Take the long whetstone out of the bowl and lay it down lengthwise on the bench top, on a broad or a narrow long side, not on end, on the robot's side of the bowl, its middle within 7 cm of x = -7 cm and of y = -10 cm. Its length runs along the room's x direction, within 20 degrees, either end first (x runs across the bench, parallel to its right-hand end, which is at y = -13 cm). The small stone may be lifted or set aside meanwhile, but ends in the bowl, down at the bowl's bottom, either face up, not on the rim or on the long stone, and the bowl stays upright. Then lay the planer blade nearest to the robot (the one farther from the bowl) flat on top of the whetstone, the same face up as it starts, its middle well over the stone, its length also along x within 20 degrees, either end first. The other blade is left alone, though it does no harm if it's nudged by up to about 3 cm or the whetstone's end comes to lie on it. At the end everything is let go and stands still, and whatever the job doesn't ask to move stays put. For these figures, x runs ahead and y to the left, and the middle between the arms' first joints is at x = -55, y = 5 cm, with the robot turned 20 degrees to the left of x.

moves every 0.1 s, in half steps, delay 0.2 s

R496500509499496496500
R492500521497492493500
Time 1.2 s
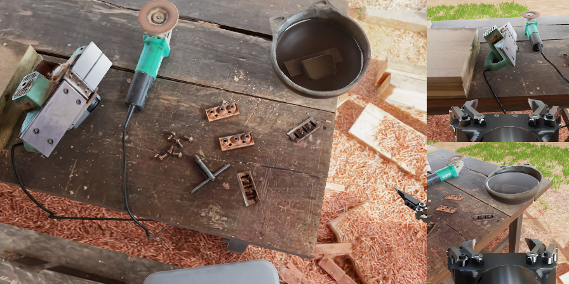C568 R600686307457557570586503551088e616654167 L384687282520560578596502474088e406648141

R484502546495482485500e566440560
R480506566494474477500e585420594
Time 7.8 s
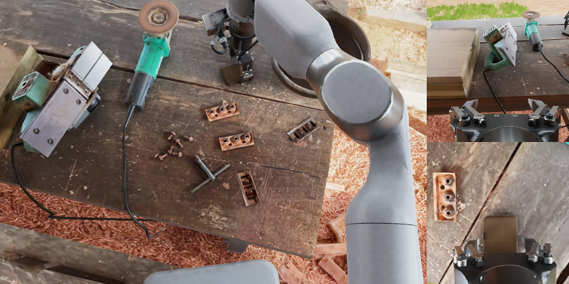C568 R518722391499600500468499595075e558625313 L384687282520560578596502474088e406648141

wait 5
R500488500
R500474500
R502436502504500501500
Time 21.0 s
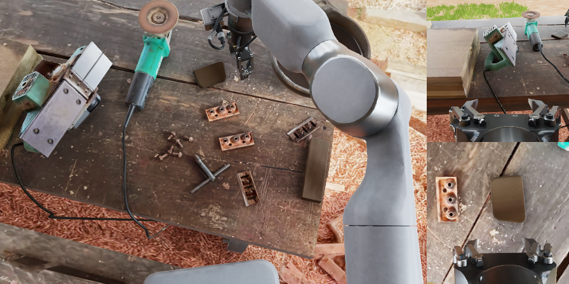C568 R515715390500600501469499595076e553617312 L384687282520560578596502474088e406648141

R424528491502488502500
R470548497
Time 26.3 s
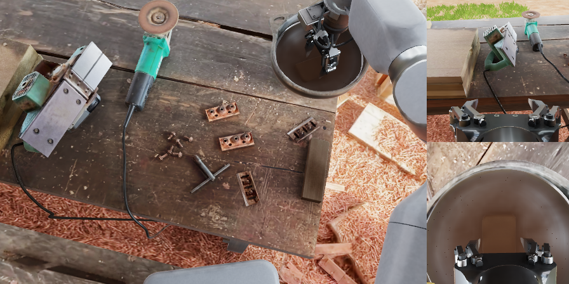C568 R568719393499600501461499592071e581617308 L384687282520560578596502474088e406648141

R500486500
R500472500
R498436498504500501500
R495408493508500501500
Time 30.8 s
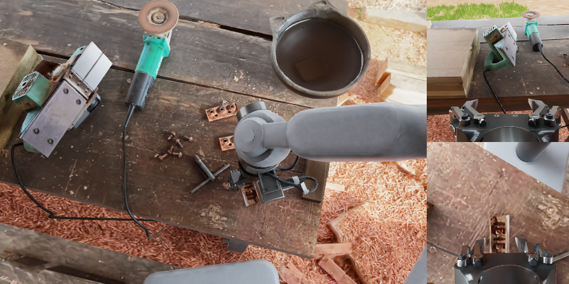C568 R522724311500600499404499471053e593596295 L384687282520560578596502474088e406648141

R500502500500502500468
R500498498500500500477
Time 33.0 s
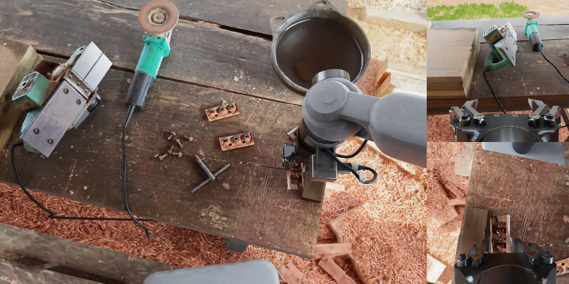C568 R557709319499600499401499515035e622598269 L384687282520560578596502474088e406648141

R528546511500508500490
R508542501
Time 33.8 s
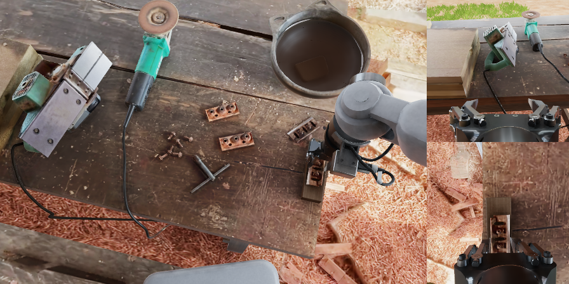C568 R563717321499600499403499523035e625603268 L384687282520560578596502474088e406648141

hold
hold
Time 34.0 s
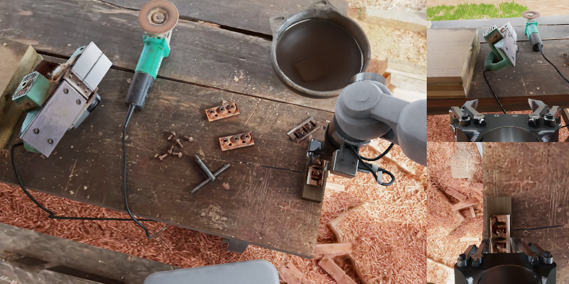C568 R563717322499600499403499523035e625603268 L384687282520560578596502474088e406648141

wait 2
R500500500500500500519
R500500500500500500519
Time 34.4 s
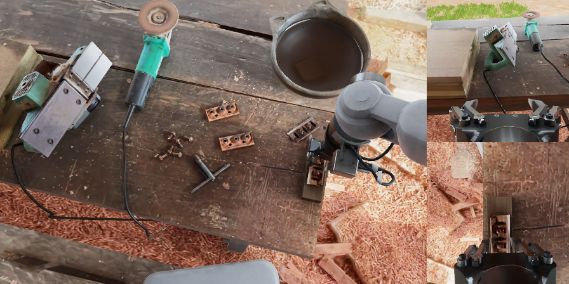C568 R563717322499600499403499523036e625603268 L384687282520560578596502474088e406648141

R500500500500500500515
R500500500500500500505
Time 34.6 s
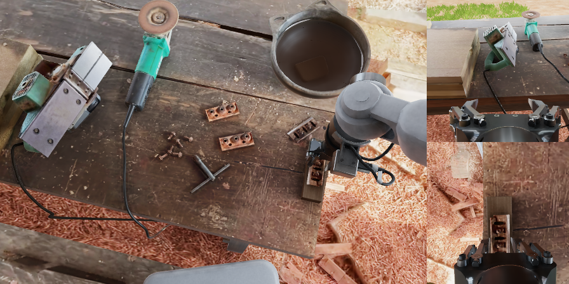C568 R563717322499600499403499523049e625603268 L384687282520560578596502474088e406648141

hold
hold
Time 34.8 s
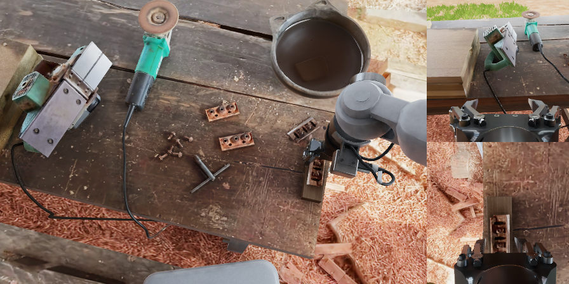C568 R563717322499600499403499523052e625603268 L384687282520560578596502474088e406648141

hold
R500486500
R500472500
R507438495504500499505
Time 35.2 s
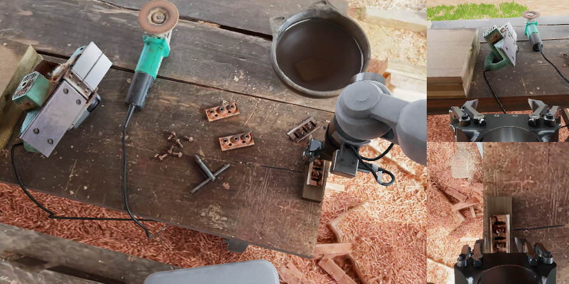C568 R564717321499600499403500523052e625602268 L384687282520560578596502474088e406648141

R516412491506500499505
R530408481510498500514
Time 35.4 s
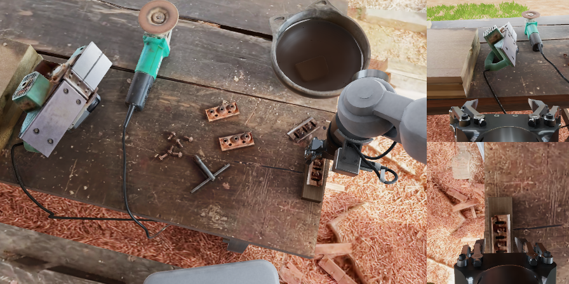C568 R565709320500600500403500523054e627602263 L384687282520560578596502474088e406648141

R546418472514500498511
R533444473510500500511
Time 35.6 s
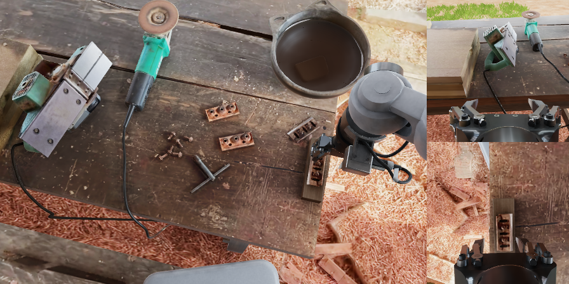C568 R568702319501600503403500523059e631604257 L384687282520560578596502474088e406648141

R515464484506498501506e516508454
R507482493e502488478
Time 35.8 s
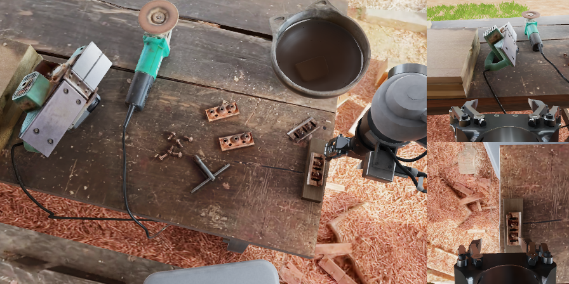C568 R573696316501600507403500524067e635607250 L384687282520560578596502474088e406648141

R500492498
R498498498
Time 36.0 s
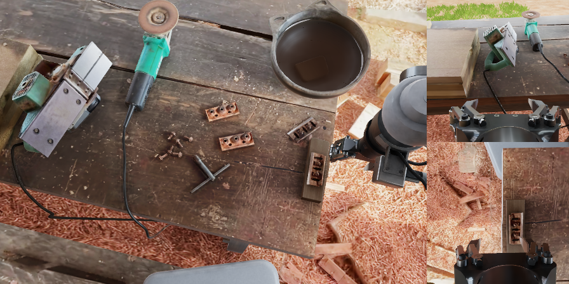C568 R574694316501600508403499523070e636608247 L384687282520560578596502474088e406648141

R498498498
hold
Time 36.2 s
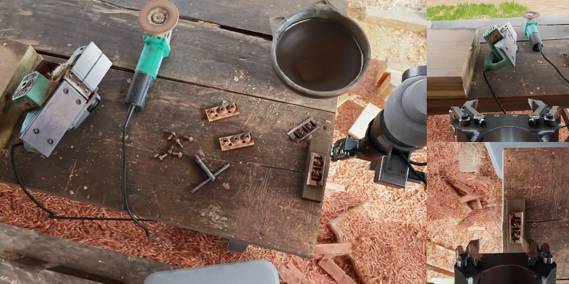C568 R574694316501600508403499523070e636607247 L384687282520560578596502474088e406648141

hold
hold
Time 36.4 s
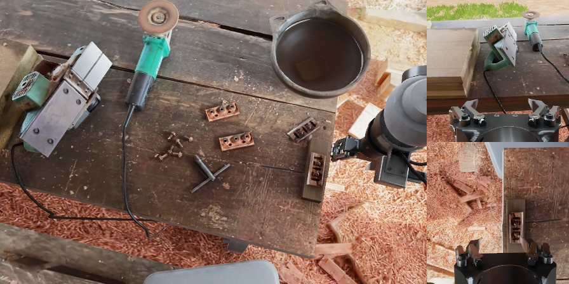C568 R574694316501600508403499523070e636607247 L384687282520560578596502474088e406648141

hold
hold
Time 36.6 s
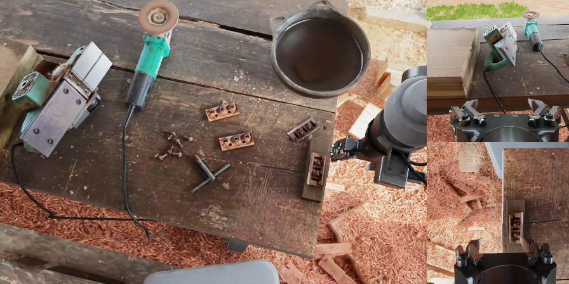C568 R574694316501600508403499523070e636607247 L384687282520560578596502474088e406648141

hold
hold
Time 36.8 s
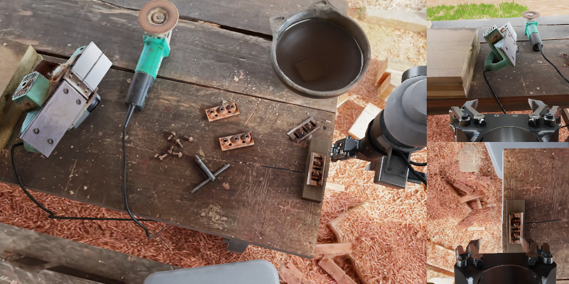C568 R574694316501600508403499523070e636607247 L384687282520560578596502474088e406648141

hold
hold
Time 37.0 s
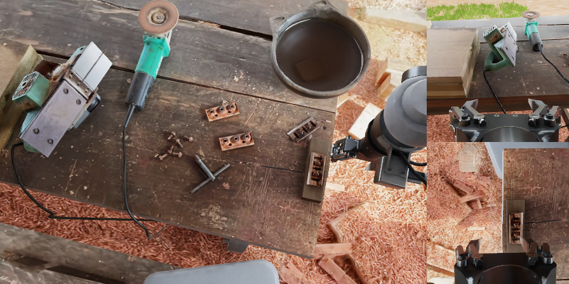C568 R574694316501600508403499523070e636607247 L384687282520560578596502474088e406648141

hold
hold
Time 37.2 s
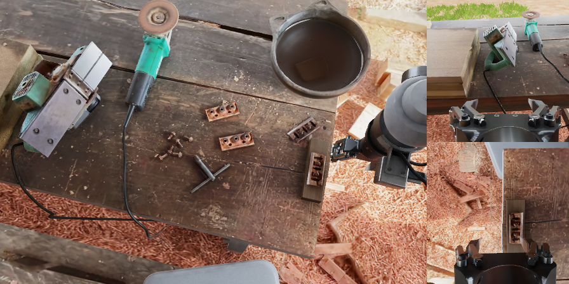C568 R574694316501600508403499523070e636607247 L384687282520560578596502474088e406648141

hold
hold
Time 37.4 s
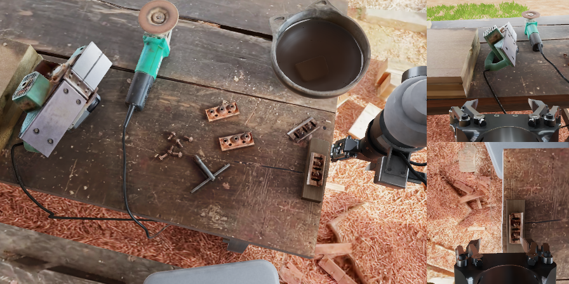C568 R574694316501600508403499523070e636607247 L384687282520560578596502474088e406648141

done
